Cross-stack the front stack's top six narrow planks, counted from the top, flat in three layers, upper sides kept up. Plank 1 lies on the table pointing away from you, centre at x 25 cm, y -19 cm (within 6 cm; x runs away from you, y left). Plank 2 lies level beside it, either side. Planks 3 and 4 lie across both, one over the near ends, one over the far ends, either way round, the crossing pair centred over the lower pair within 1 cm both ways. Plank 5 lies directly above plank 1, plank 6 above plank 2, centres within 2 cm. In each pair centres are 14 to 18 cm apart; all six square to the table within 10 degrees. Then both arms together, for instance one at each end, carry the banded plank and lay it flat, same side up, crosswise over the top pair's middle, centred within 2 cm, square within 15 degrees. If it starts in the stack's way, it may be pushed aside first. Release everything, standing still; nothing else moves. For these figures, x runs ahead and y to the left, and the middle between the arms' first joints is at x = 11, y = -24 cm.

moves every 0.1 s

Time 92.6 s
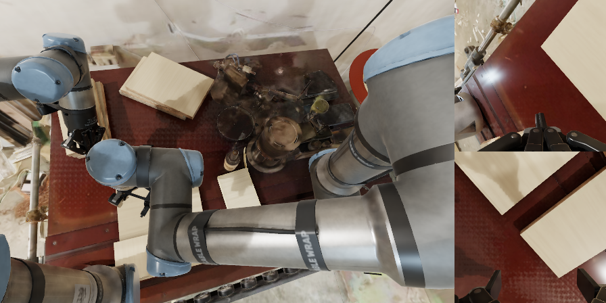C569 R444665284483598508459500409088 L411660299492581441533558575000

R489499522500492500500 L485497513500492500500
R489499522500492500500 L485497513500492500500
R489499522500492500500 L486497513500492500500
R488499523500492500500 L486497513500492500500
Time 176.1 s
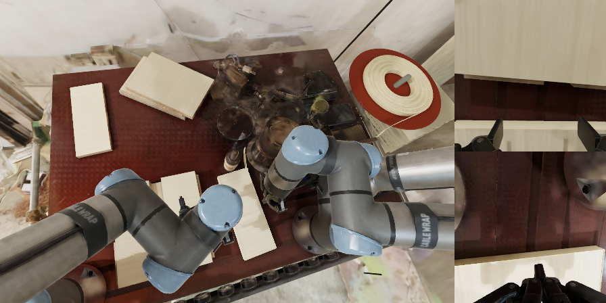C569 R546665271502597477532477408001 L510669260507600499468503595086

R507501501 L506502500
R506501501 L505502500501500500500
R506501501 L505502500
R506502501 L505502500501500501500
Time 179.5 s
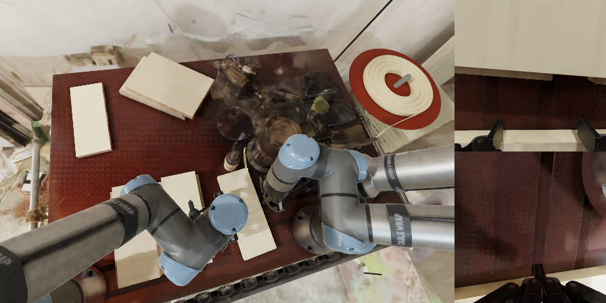C569 R549679272503597476531476408001 L514682261507600503468500595086

R499514499 L500515499
R498510499 L500512499
R498507499 L500508499
R497504499 L501505500
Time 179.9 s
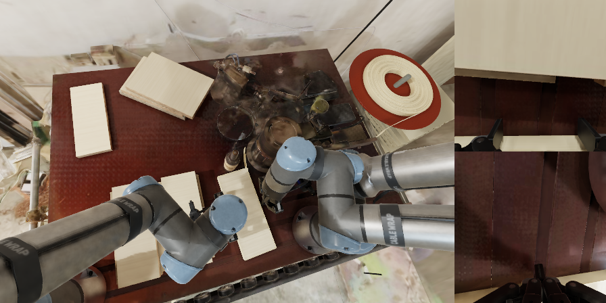C569 R549681272503597476531476408001 L515685261507600503468500595086

R497503499 L501503500
R496501499 L502502500
R496501499 L503501501
R496500499 L504500501
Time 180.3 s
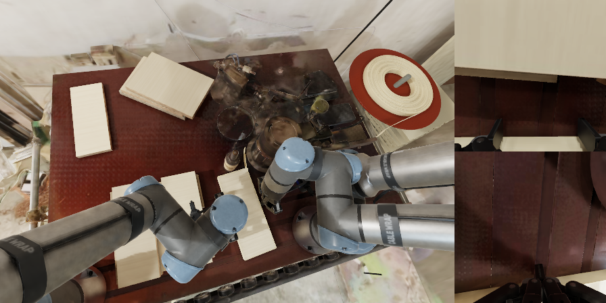C569 R548682272503597476531476408001 L515686261507600502468500595086

R495500498 L504500501
R493499498 L505499502
R492497498 L505498503
R491497498 L505497503
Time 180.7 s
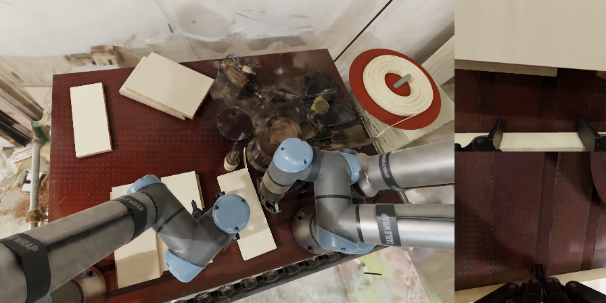C569 R547682271503597476531476408001 L516686261507600503468500595086

R492496499 L505497503
R493493498 L504494502
R492490498 L503491501
R491484497 L502485500500501500500
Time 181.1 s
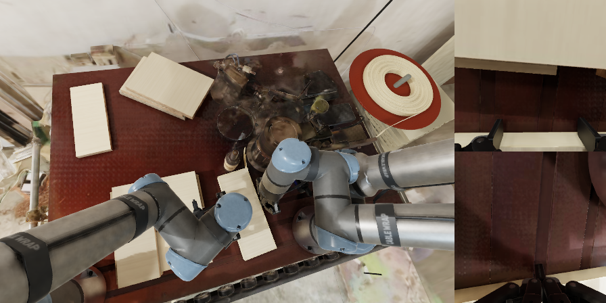C569 R547681271504597476531476408001 L516685261506600502468500595086

R490479496500501501500 L501480500
R490476495 L500476499
R490474494 L500474499501502499500
R489473494 L499473498
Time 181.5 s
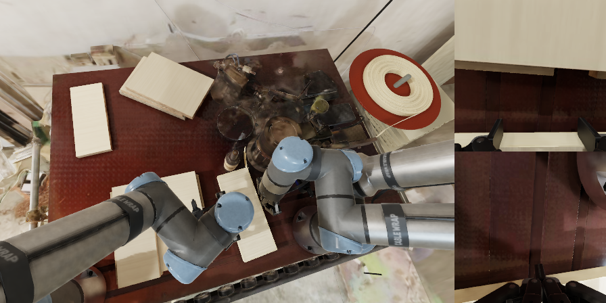C569 R546677270504597476530476408001 L515681260505600501468500595086

R490476495500501502500 L500476499
R490476494 L500476499
R490476494499502502500 L499475498501502498500
R489475493 L499474498
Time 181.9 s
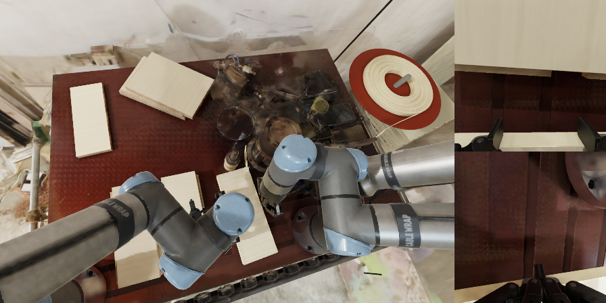C569 R545673269504597476529476408001 L514677260505600502469500595086

R489474493 L498473497
R488473493 L498473497
R489476494500501502500 L499476498
R491482495 L500482499
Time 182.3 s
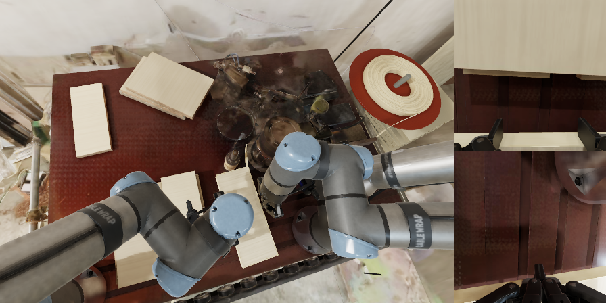C569 R544667268504597475528475407001 L513670258505600502470500596086

R492487497 L502487500
R493491498 L503492501
R494494499 L503494502
R494495499 L504495502
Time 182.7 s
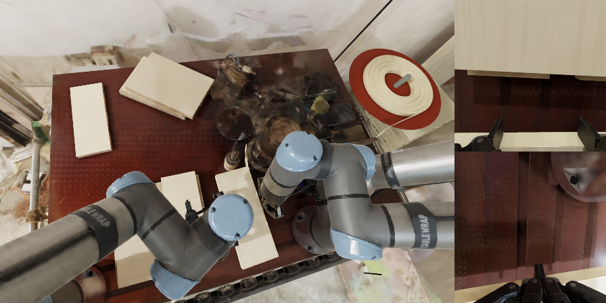C569 R544665267504597476528476407001 L512669258505600502471500596086

R494495499 L504496502
R494496499 L504496502
R494496499 L504496502
R494496499 L504496502
R494496499 L504496502
R494496499 L504496502
R494496499 L504496502
R494496499 L504496502
R494496499 L504496502
R489495496500504502500 L498496503500505498500
R485495492500508502500 L492496504500509498500
R480495489500512502500 L486496505500512498500
R476495487500514502500 L482496504500514499500
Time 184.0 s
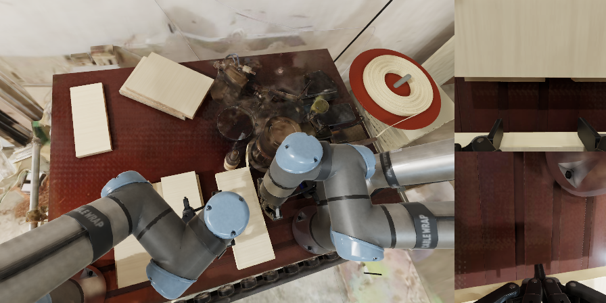C569 R542665266502597476523476406001 L510668259506600501476500597086

R474495486500515502500 L480496504500515499500
R472495485500515501500 L480497504500516499500
R472496485500516501500 L480497504500516499500
R472496485500516502500 L480497504500516499500
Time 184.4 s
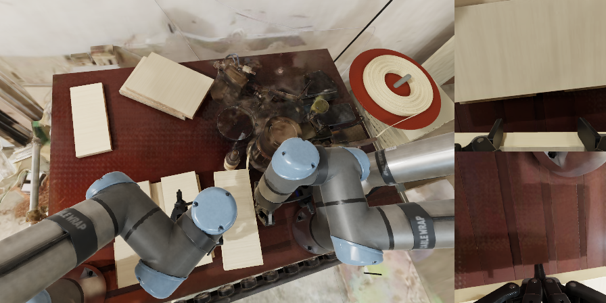C569 R537664263499597476510476403001 L505668260505600501489500599086

R477496488500512502500 L485497503500512498500
R477496489500512502500 L486497503500512498500
R476496489500512502500 L486497503500512498500
R475496488500513502500 L485497504500514498500
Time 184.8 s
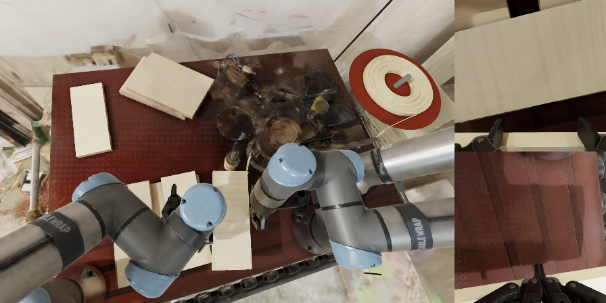C569 R534664260497597476501476403001 L501668260506600500498500600086

R473496487500515502500 L483497504500515499500
R477496490500512502500 L487498503500512499500
R476496490500512502500 L487498503500512499500
R476496490500512502500 L487498503500512499500
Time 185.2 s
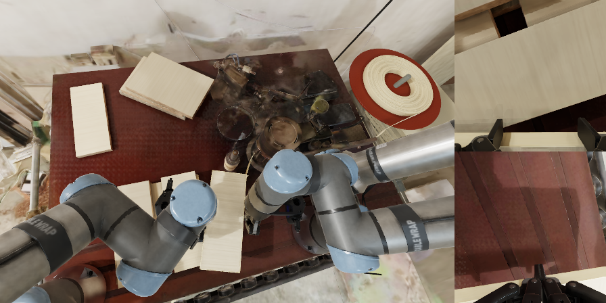C569 R529664258494597477489476403001 L496668261505600499511500599086

R474496489500513502500 L486498503500513499500
R473496488500514502500 L485498503500514498500
R476496490500512502500 L488499503500512498500
R476496490500512502500 L488499503500512498500
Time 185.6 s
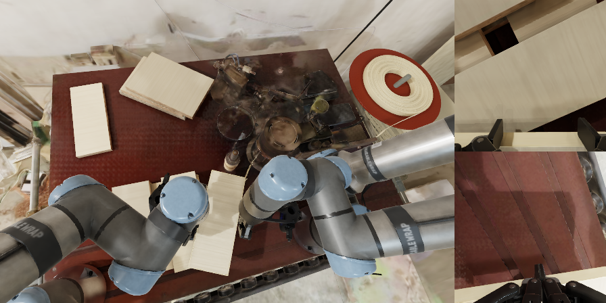C569 R524664255491597477479476405001 L492667262506600499521500598086

R475496490500513502500 L488499503500513499500
R474496490500514502500 L487499503500514499500
R472496489500514502500 L486499503500514499500
R475496491500512502500 L488499502499512499500
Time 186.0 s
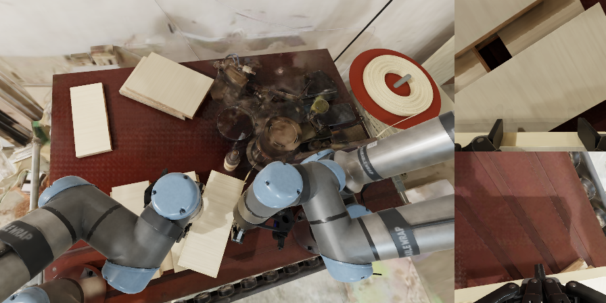C569 R520664253489597478470476408001 L489667263506600498530500595086

R475496492501512502500 L488500502499512499500
R474497492501513502500 L488500502499513499500
R473497491501514501500 L487500502499513499500
R472497491500514501500 L487500502499514499500
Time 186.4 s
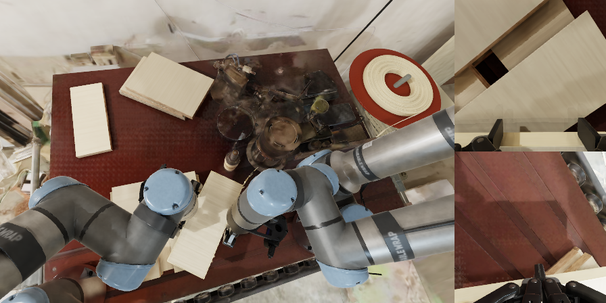C569 R516664251487597480461476411001 L486667264505600498540500592086

R475497492500512501500 L489500501499512499500
R475497492500512502500 L489500501500512499500
R474497493500513502500 L489501501500513499500
R473497492501514502500 L488501501500514499500
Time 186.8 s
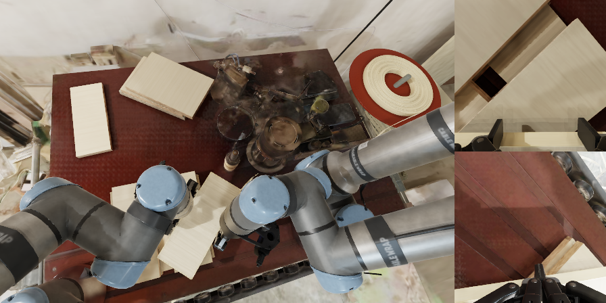C569 R510664248485597481451476416001 L482667265505600497551500586086

R471497492501514502500 L488501502499514499500
R474497494501513502500 L489501501499512499500
R474498494501513502500 L489501501499512499500
R473498494500513502500 L489501501499513499500
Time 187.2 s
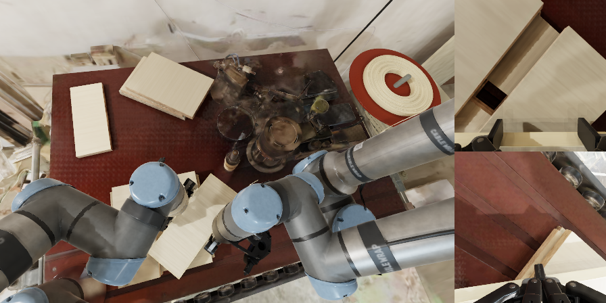C569 R505664247483597484442477422001 L479667266505600497560500580086

R472498494500513502500 L489502500499513499500
R472498494500514502500 L489502500499514499500
R474498495501513501500 L490502500499512499500
R473498495501513501500 L490502500499513499500
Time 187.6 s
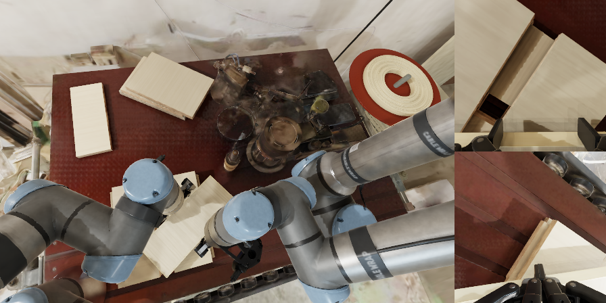C569 R500664245481597485434476429001 L476668267504600496568500573086

R473499496501513501500 L489502500499513499500
R472499496501514502500 L489502500499513500500
R471499496501514502500 L489502500499514500500
R474499496501513502500 L490502499499512500500
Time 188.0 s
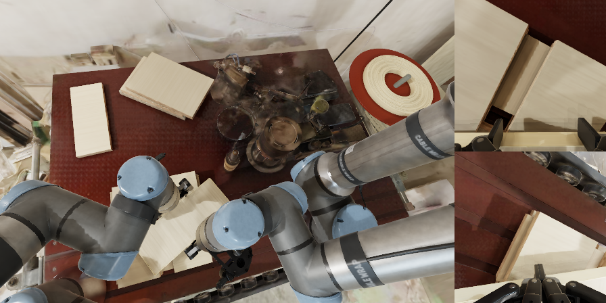C569 R495664243480597487427477435001 L474668268504600496575500566086

R473499497501513501500 L490503499499513500500
R473499497501513501500 L490503498499513499500
R472499497501513501500 L490503498499513499500
R471500497501514501500 L489503498499514499500
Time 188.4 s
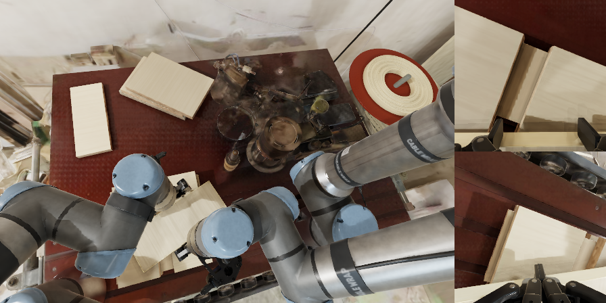C569 R490665242479597490421477443001 L471668269503600495582500558086

R473500498501513502500 L490503498499512500500
R473500498501513502500 L490503498499513500500
R473500499501513502500 L490503498499513500500
R472500499501514501500 L490503498498513500500
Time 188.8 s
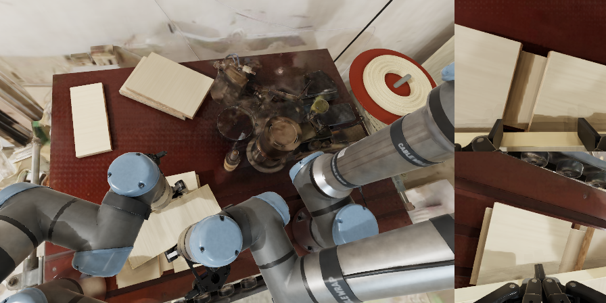C569 R484665241477597493415477453001 L468668270503600495588500548086

R472500499501514501500 L490503497498513500500
R474500499501513501500 L490503497498512500500
R474500500501513501500 L491503497498512499500
R474500500501513501500 L491504497499513499500
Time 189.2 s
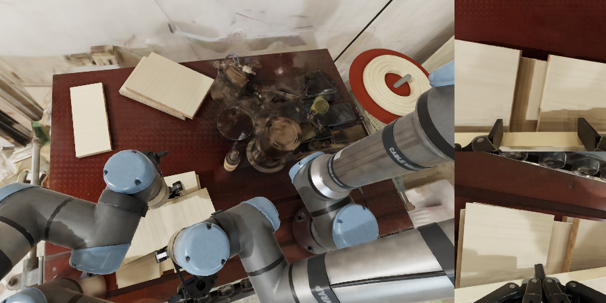C569 R478665240477597495410477463001 L466669270502600495592500538086

R473500500501514501500 L490504497499513499500
R472500500501514501500 L490504496499514500500
R476504501501512501500 L491507496499512500500
R480507502501510501500 L493510496499509500500
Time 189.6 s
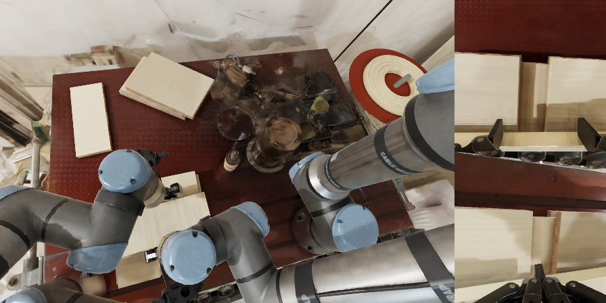C569 R473666239476597497407476472001 L463669271502600495596500528086

R486510503501507501500 L495512495498506500500
R490510503501505501500 L497513495498504500500
R494509503501503501500 L499512495
R495507503 L499510496
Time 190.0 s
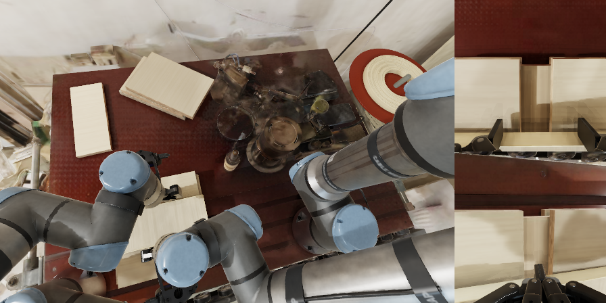C569 R470668239476597498406476476001 L463671271501600495597500524086

R497505502 L500507497
R498503502 L500505498
R498501500 L500502500
R499500498 L499501501
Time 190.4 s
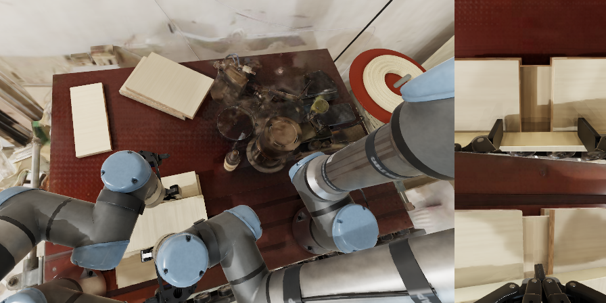C569 R470669239476597499406476477001 L462673271501600494597500523086

R499499496 L499499503
R500499495 L499499504
R500495494 L499495505
R501491494 L499491505
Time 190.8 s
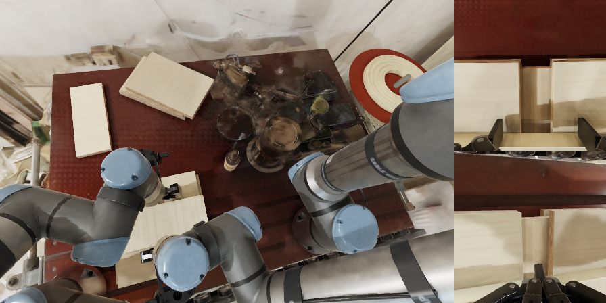C569 R470669238475597500406476477001 L462672271501600493597500523086

R501486494 L498486505
R500481494 L498481505
R500478493 L498478506
R500476493 L498477506
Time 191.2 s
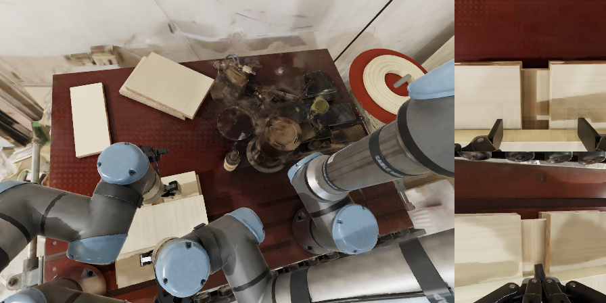C569 R471666237476597500406476477001 L462669272501600493597500523086

R500475492 L498476506
R500475492 L498476506
R500479494 L498480505
R500479493500500500540 L498480506
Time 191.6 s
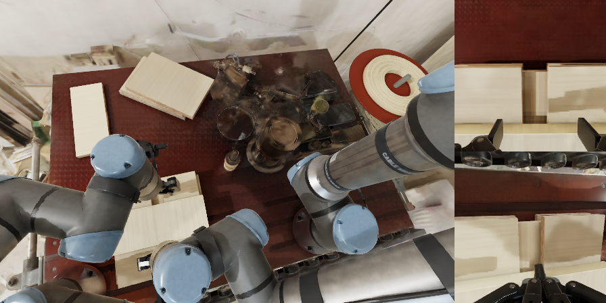C569 R471660235476597500406476477001 L462663274501600493597500523086

R500479492500500500540 L498481507
R500478491500500500540 L498480508
R500477490500500500540 L498479509
R500479491500500500540 L498482508
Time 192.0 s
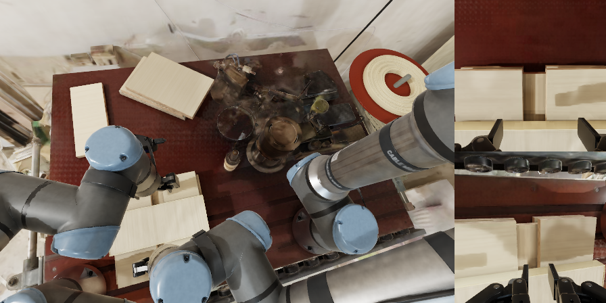C569 R471655234476597500406477477034 L461659276501600493597500523086

R500480491500500500540 L498481508
R499482490500500501540 L497480508
R499482490500500501540 L497479509
R499482489500500501540 L497478509
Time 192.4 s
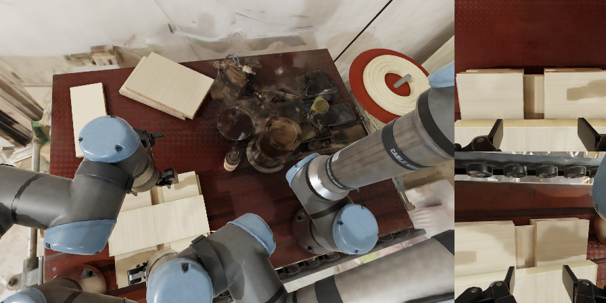C569 R471651232476597500406477477059 L461655277501600493597500523086

R499486491500500501528 L497482507
R499490493500500500513 L498487505
R499493495500500500507 L498492503
R499496497 L499495502
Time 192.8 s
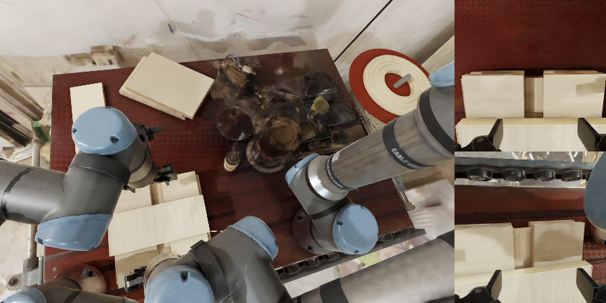C569 R471648230476597500406476477087 L461651279501600493597500523086

R499497498 L499497501
R499498498
R499498498
R499499499
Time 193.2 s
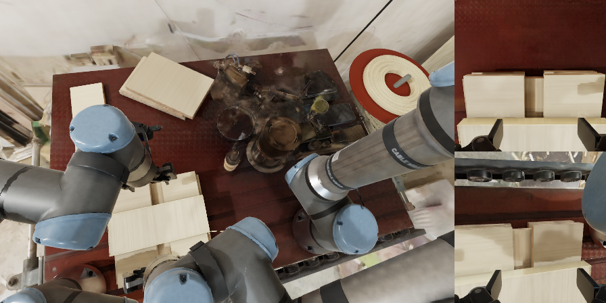C569 R471648230476597500406476477087 L460650279501600493597500523086

hold
hold
hold
hold
